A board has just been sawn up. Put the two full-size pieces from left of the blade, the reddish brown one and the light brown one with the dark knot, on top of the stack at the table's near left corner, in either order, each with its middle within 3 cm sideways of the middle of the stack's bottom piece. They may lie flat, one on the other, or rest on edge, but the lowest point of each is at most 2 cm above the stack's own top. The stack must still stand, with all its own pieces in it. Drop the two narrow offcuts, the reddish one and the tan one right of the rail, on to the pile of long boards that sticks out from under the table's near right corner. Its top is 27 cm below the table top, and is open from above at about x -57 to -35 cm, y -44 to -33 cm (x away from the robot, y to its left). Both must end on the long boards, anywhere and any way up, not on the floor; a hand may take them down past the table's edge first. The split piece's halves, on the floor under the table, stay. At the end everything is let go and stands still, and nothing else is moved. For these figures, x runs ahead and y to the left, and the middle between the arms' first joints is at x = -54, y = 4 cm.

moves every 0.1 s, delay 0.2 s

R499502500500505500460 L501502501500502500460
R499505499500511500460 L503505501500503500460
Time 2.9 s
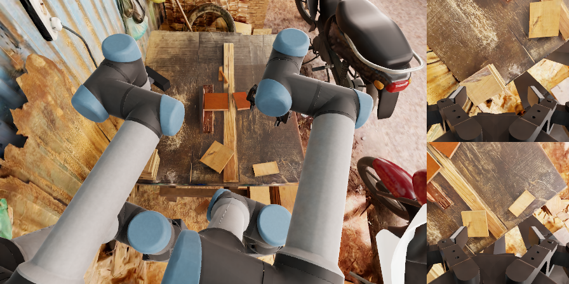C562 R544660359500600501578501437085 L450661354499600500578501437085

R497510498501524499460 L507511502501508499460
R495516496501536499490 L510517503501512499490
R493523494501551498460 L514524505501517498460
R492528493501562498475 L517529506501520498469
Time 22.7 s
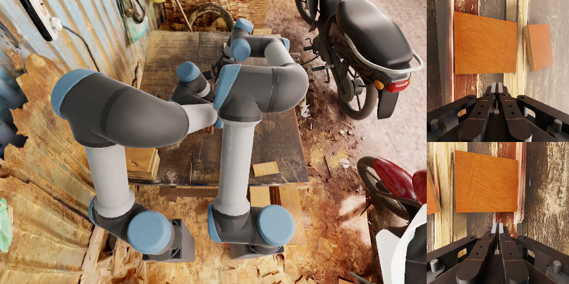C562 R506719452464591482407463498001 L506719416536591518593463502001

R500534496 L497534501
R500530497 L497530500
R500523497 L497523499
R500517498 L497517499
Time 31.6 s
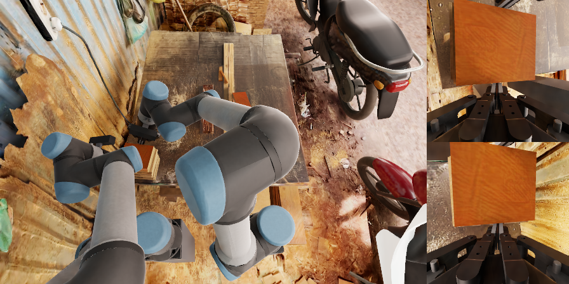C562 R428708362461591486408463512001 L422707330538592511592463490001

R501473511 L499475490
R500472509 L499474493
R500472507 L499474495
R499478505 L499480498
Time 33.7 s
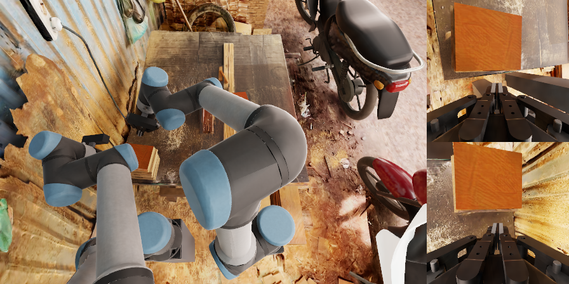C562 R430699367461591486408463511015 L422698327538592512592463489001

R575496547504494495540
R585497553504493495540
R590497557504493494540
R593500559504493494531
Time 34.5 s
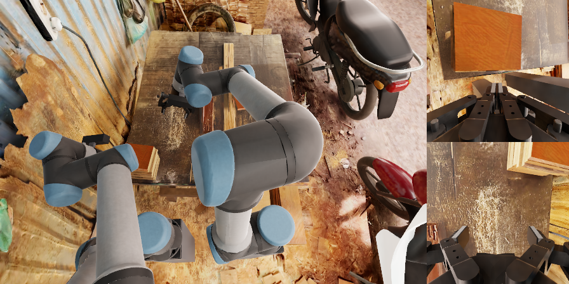C562 R467698391470595489405470500085 L422698326538592512592463489001

R593524559505492495500
R593526559505492494500
R593527559505492495500
R594528559505492495500
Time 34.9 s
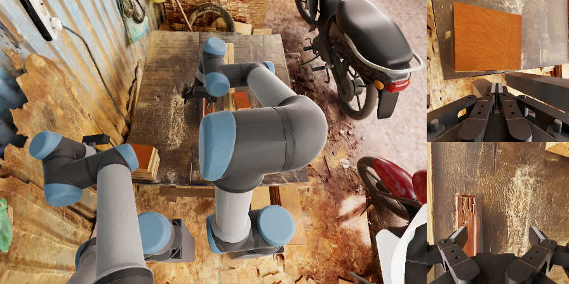C562 R492703407475597492404475491085 L422698326538592512592463489001

R594528560505492495500
R594528560505493495500
R593528560505493495500
R587526556505493495500
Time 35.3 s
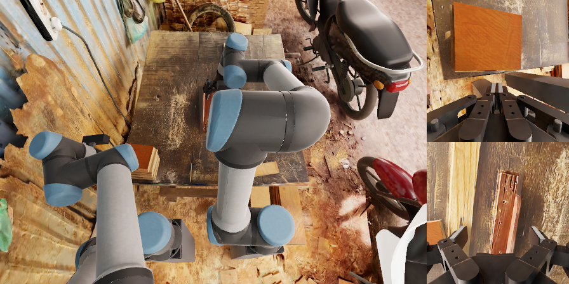C562 R514709421480598495404479484085 L422698326538592512592463489001

R581525551505493496500
R565521541504494497500
R552517532503496498500
R534512521502497498500
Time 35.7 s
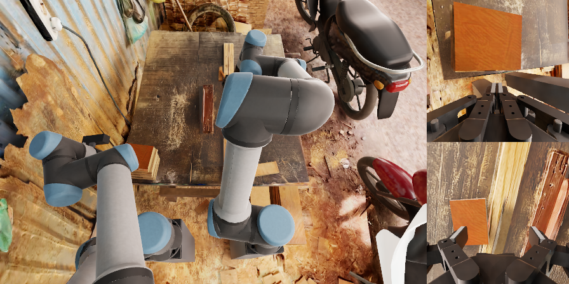C562 R532713432483599498404483478085 L422698326538592512592463489001

R521509513
R511506507
R506505504
R503504502
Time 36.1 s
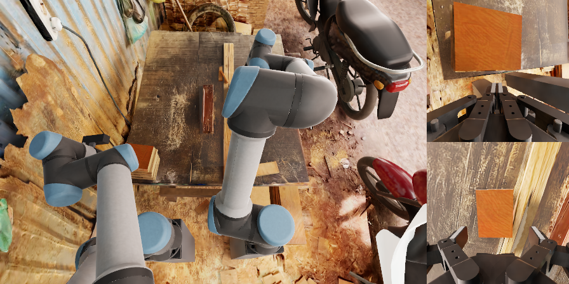C562 R540715437484599499404485476085 L422698326538592512592463489001

R502504501
R501504500
R501503500
hold
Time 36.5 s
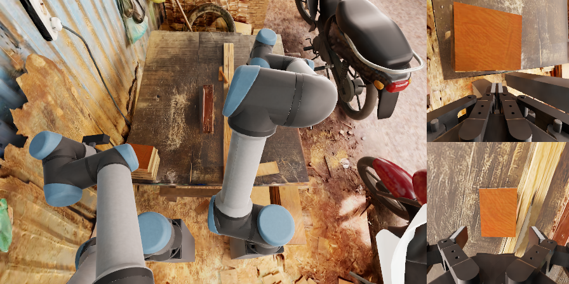C562 R540716438485599499404485475085 L422698326538592512592463489001

hold
hold
hold
hold
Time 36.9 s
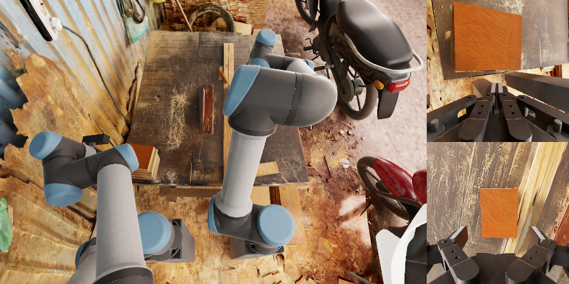C562 R541717438485599499404485475085 L422698326538592512592463489001

R499503500
R498506499
R497516499
R495525498
R494533498
R492538497
R492538497
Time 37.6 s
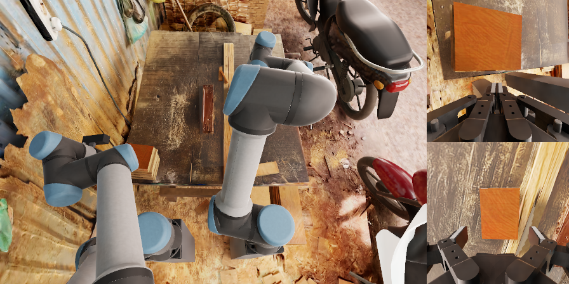C562 R540720438485599500404485475085 L422698326538592512592463489001

R493535497
R494530497
R494524498
R495518498
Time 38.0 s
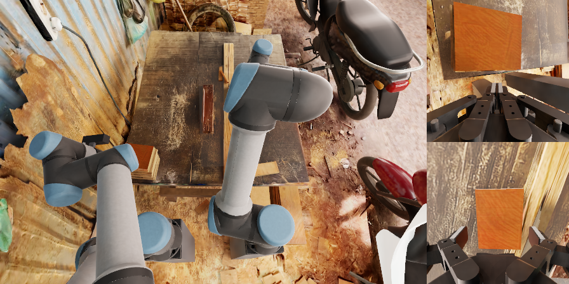C562 R539729438485599500404485475085 L422698326538592512592463489001

R496514498
R496509498499500501495
R497506498499500501495
R497504498499500501490
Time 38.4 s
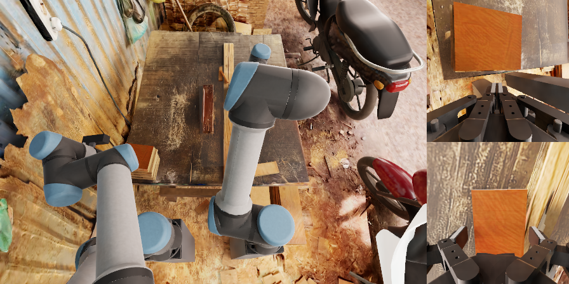C562 R538733438485599500404485475085 L422698326538592512592463489001

R498502498499500501491
R498501498499500500492
R499500498500500500493
R499500499500500500494
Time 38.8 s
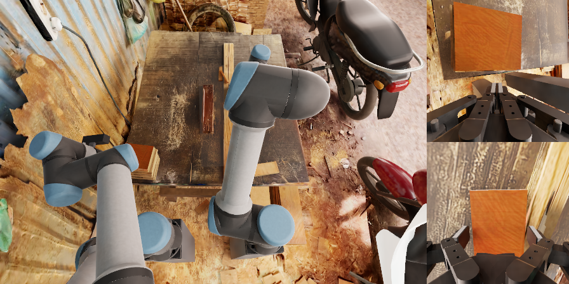C562 R538733438484599499404484475075 L422698326538592512592463489001

R500499499500500500494
R500499500500500500460
R500499500500500500460
R500499500500500500460
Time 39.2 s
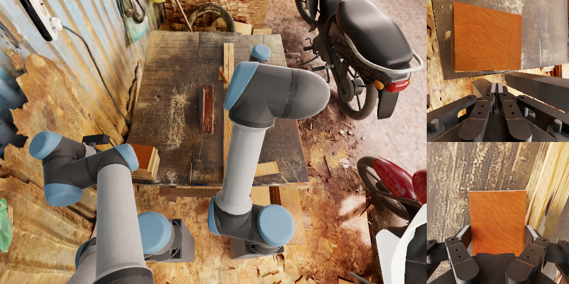C562 R538733437484599499404484475070 L422698326538592512592463489001

R500499500500500500460
R500499500500500500460
hold
hold
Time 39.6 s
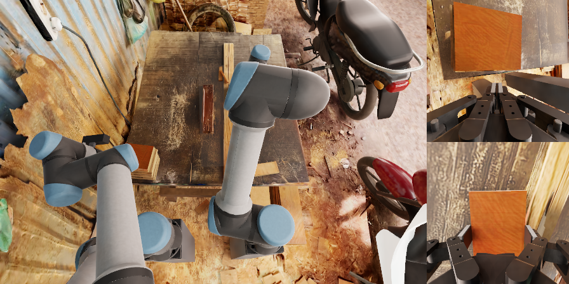C562 R538733437484599499404484475070 L422698326538592512592463489001

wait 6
R501494500
R502489500
R505477497
R508466496
R517460484501501500490
R525458473501502500490
R536466453501503500490
